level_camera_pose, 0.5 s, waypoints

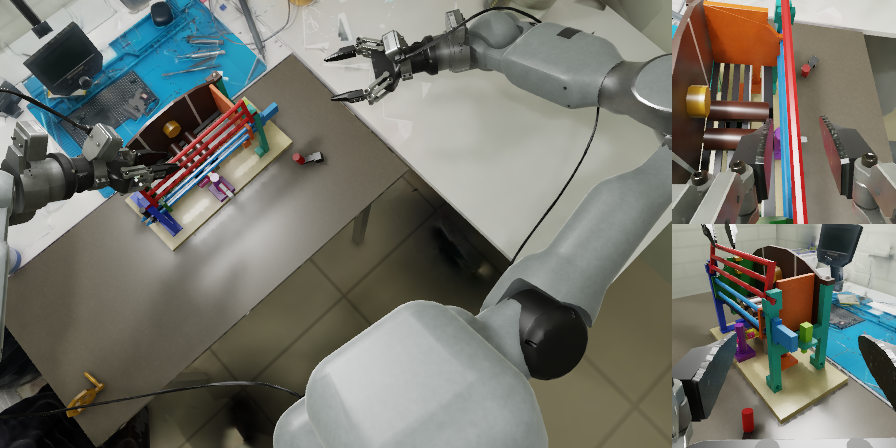R -9 861 509, -97 17 -16, -16 0 99, 80. L -286 841 339, 61 69 40, 69 -22 -69, 30. Camera 1074, 0 96 26, 100 0 0
R498715377403517484484500599080 L429710335561569540569478431030

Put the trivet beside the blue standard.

L415718302534551579594481472090
